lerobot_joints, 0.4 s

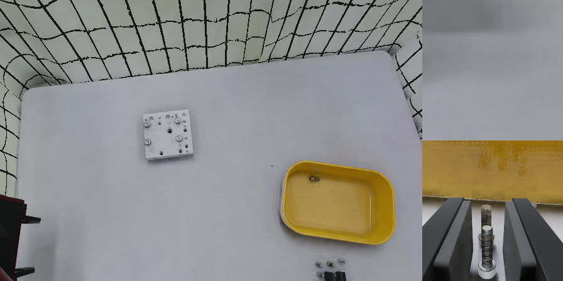R joints 92 -91 -2 55 -83 -93 -55, 266 -174 23, 100 -6 -4, -6 -100 0, 14. L joints -123 -117 79 -106 39 130 -67, 378 433 132, 0 0 -100, 100 -2 0, 78. Camera 376 111 720, 30 -5 -95, -7 -100 3
{"right_j1.pos": 92.0, "right_j2.pos": -90.9, "right_j3.pos": -2.4, "right_j4.pos": 54.8, "right_j5.pos": -83.2, "right_j6.pos": -92.8, "right_j7.pos": -55.3, "right_grip.pos": 18, "left_j1.pos": -123.1, "left_j2.pos": -117.3, "left_j3.pos": 79.1, "left_j4.pos": -105.6, "left_j5.pos": 39.0, "left_j6.pos": 130.4, "left_j7.pos": -67.1, "left_grip.pos": 99}

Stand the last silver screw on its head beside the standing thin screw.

{"right_j1.pos": 91.9, "right_j2.pos": -90.6, "right_j3.pos": -2.3, "right_j4.pos": 55.9, "right_j5.pos": -83.3, "right_j6.pos": -92.8, "right_j7.pos": -56.1, "right_grip.pos": 16, "left_j1.pos": -123.1, "left_j2.pos": -117.3, "left_j3.pos": 79.1, "left_j4.pos": -105.6, "left_j5.pos": 39.0, "left_j6.pos": 130.4, "left_j7.pos": -67.1, "left_grip.pos": 99}
